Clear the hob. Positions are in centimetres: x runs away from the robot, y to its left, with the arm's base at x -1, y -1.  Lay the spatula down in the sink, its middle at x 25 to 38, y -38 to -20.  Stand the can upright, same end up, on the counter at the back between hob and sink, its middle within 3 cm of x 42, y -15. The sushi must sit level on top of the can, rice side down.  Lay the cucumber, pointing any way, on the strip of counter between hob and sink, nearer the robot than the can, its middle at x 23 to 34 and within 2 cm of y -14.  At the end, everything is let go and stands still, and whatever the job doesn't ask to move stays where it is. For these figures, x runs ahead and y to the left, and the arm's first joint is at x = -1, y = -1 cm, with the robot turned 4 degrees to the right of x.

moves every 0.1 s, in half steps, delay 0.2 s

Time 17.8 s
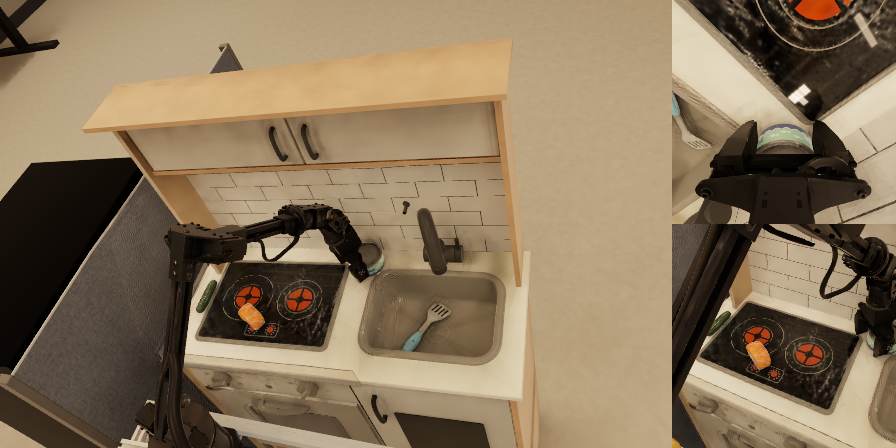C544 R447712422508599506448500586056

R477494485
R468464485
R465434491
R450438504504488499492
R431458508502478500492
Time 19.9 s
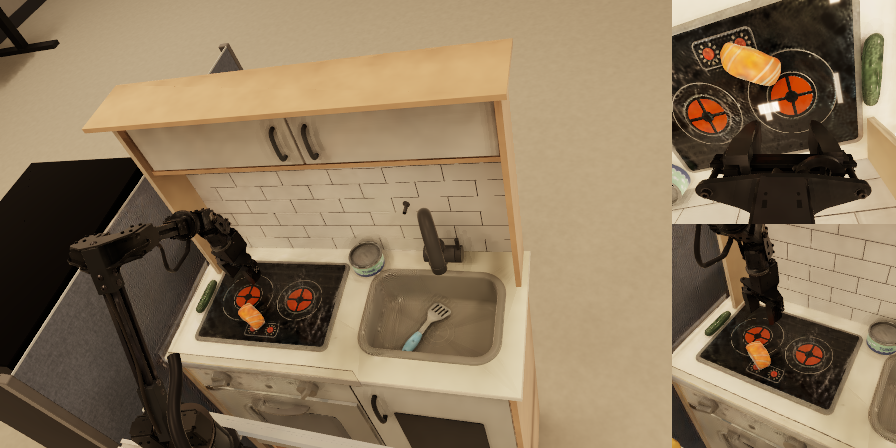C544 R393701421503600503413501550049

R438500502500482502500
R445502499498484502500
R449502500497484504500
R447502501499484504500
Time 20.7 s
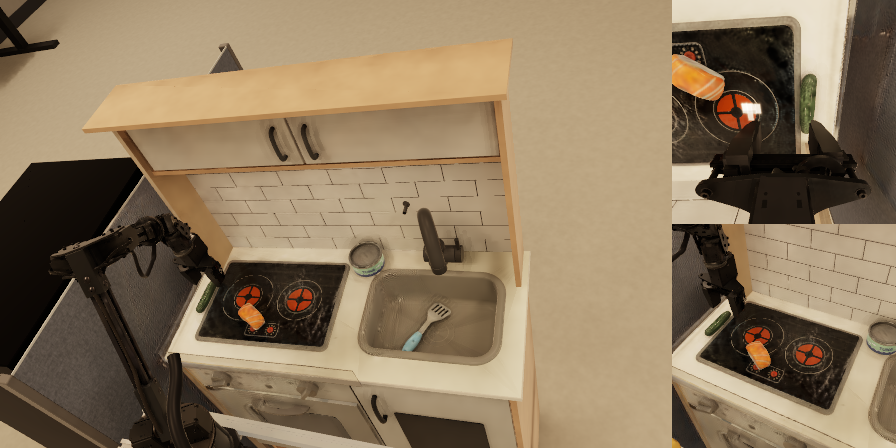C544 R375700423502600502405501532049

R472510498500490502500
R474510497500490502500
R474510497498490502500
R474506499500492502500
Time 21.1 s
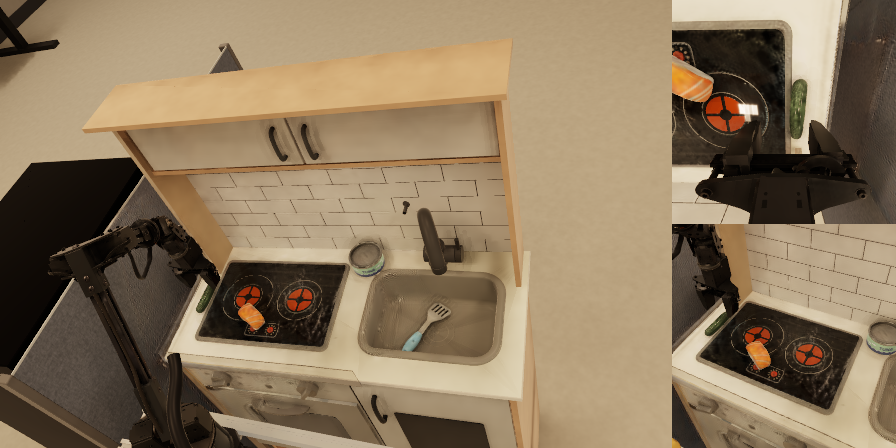C544 R372702422502600501404502529049

R480504500499494504500
R486502497499494504500
R488502498
R488500498
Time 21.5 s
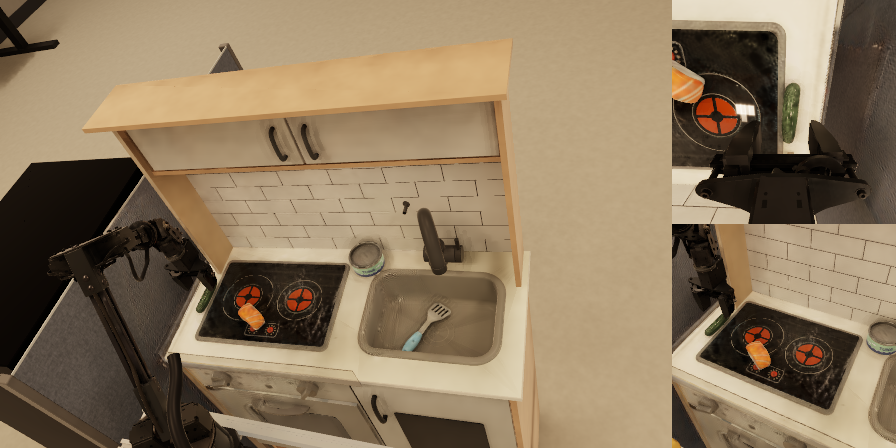C544 R370703423502600501403501526049

R488500498
R492500498
R494500499
hold
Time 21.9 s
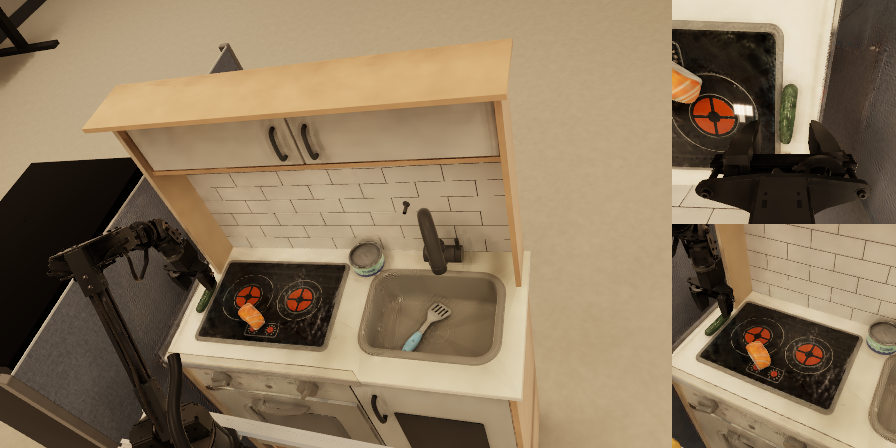C544 R369703423501600501403501525049

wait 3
R501526496
R501550496
R501540494
R502538492
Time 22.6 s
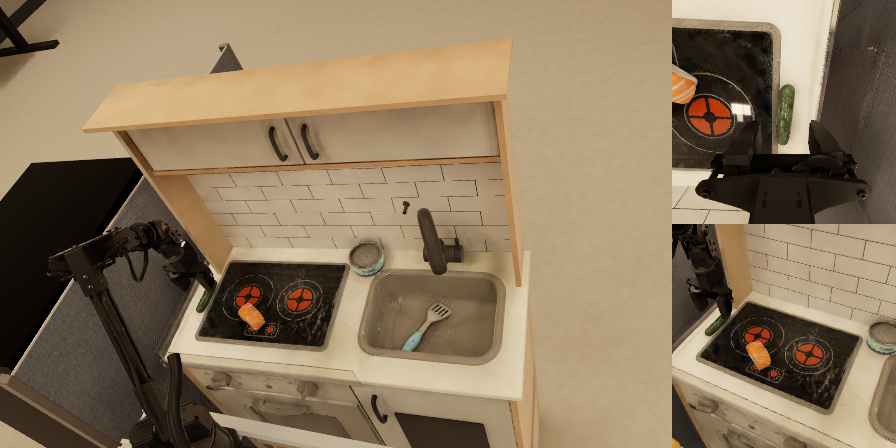C544 R368705423500600502403500524049

R501538494
R502532492
R502518492496500497460
R501508496498500498460
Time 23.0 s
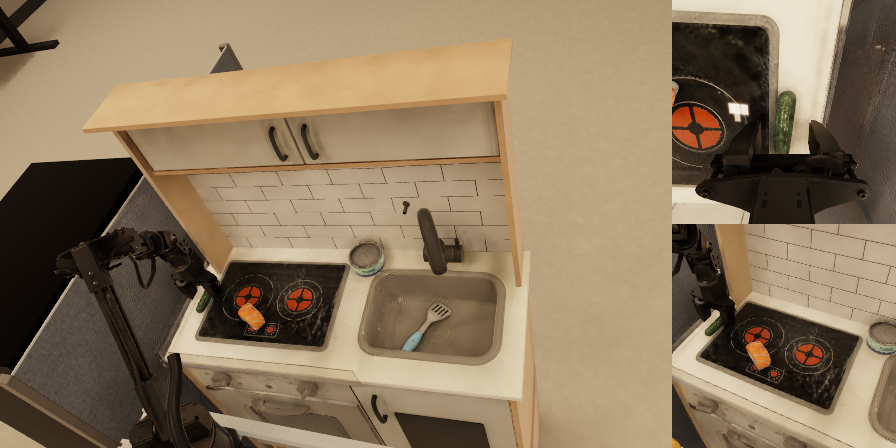C544 R368712423500600502403500524049

R500504498500500500473
R500502498500500500490
R504502499500502500490
R502502498500502500490
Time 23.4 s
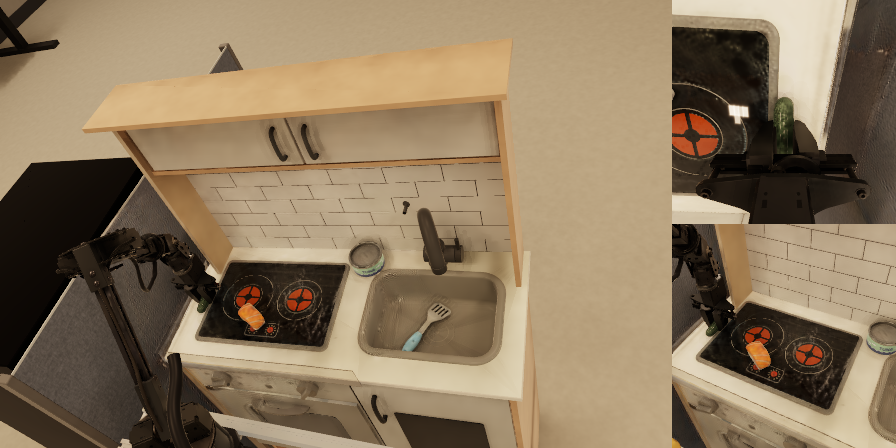C544 R368713422500600501403500523019

R502488498
R502474498
R502464498
R502454502
R502468502
R502486500
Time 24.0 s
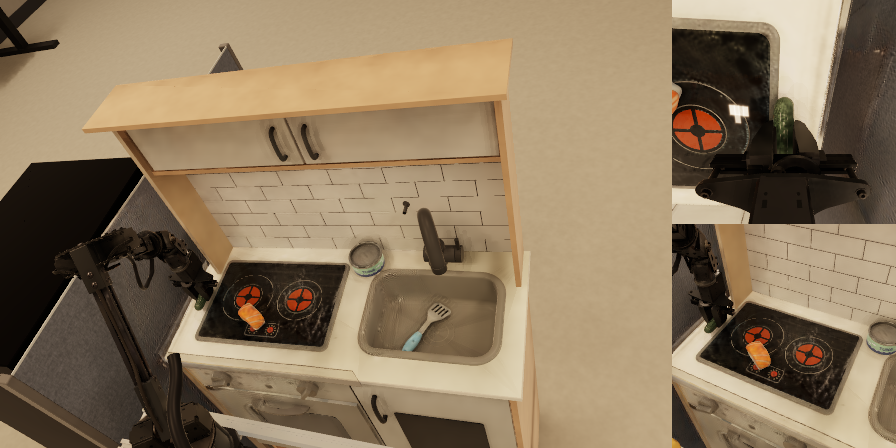C544 R368709422500600501403500523019

R502496498
R502496498
R502496500
R502496500
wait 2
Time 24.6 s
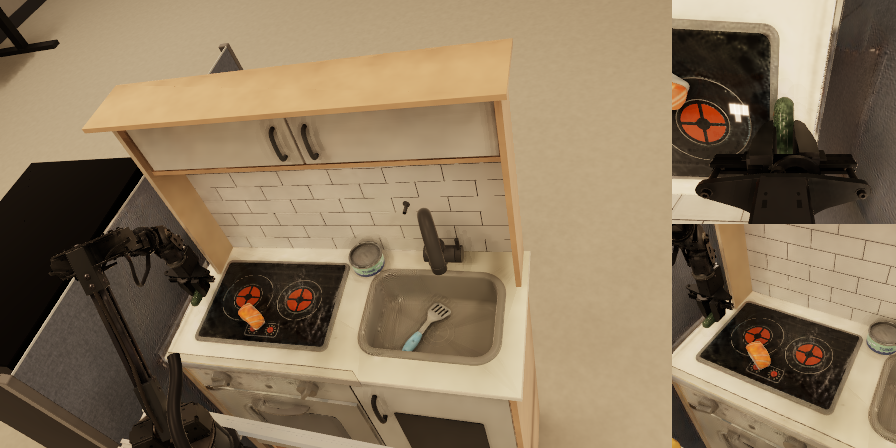C544 R368707422500600501403499523019

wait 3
R518488493
R533476488
R552478484
R569486482
R576496477
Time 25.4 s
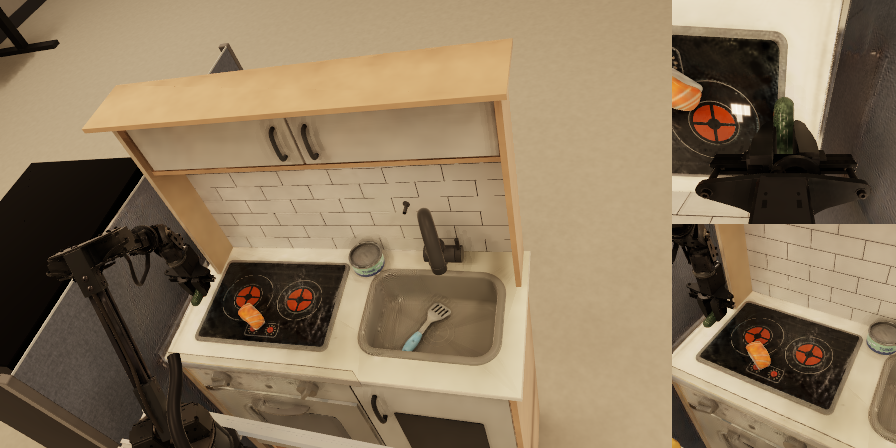C544 R370704420500600501403500523019

R576498479
R576498479
R578498479
R578498479
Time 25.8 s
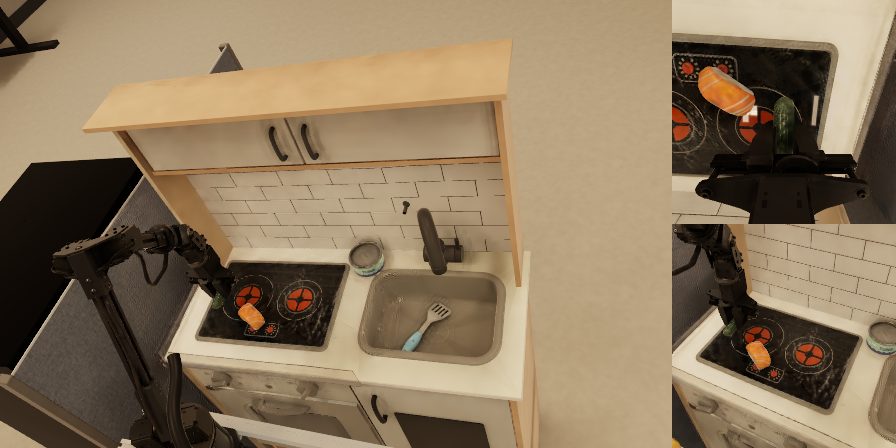C544 R383703415500600499402500522019

R578498477500506498490
R578498477500506498490
R576498479
R578500477
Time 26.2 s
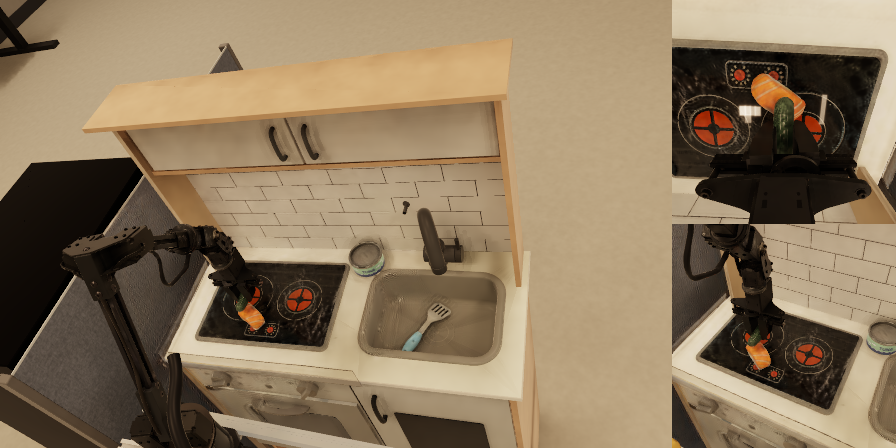C544 R395703411500600499403500523019

R579500475
R579500473
R579500473
R579500473
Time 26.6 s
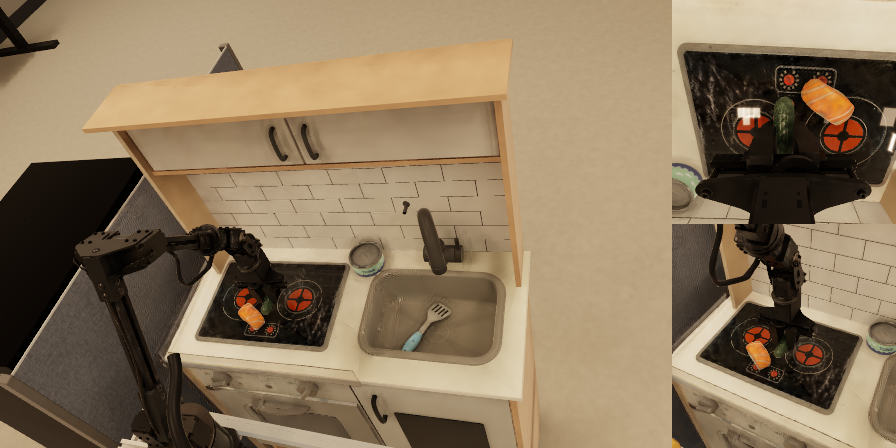C544 R409703406500600499403500523019

R577500473502506500490
R577500473502506500490
R579500473502506498490
R579504473500506498490
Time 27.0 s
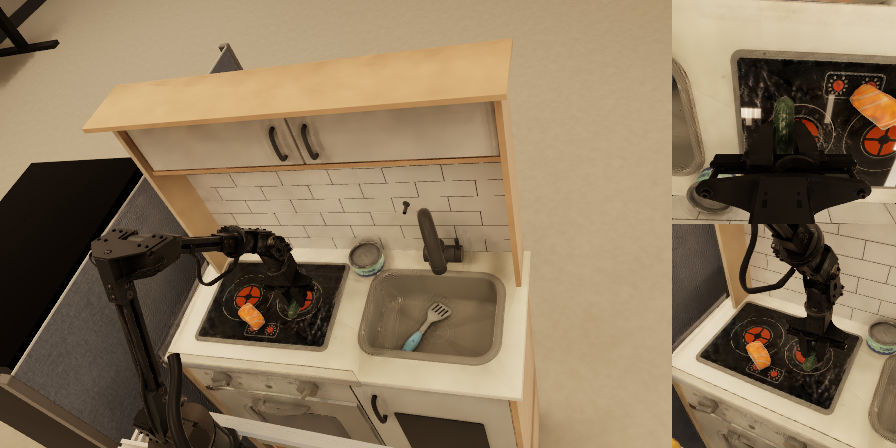C544 R423703401500600499403500523019

R573508472
R553508482
R542518486
R537526491
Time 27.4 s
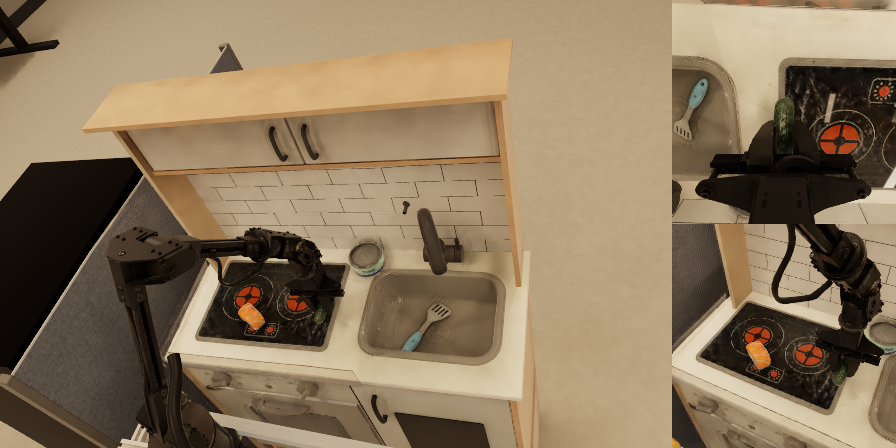C544 R435703397500600500403500526019

R533528488
R528522492
R519520496
R515520499
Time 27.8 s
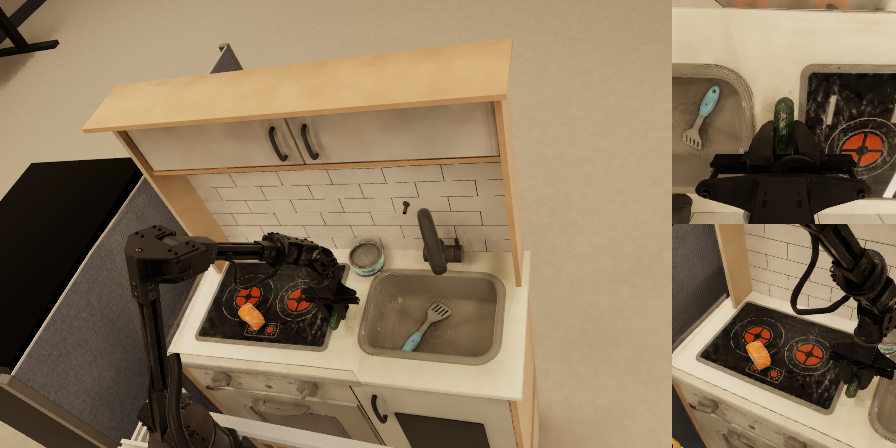C544 R440707394499600498404499526019

R510520500
R508518502
R508518502
R508520502
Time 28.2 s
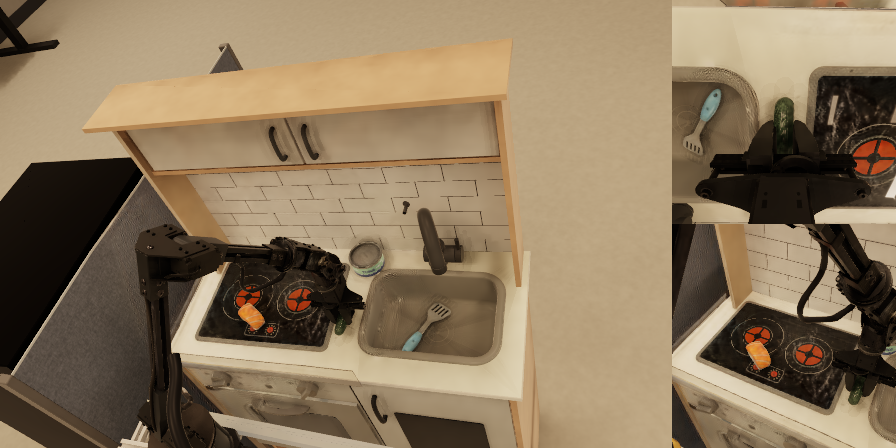C544 R441710394499600498404500527019

R506516501
R508508502502500498514
R508504502502500498513
R506502501500500498510
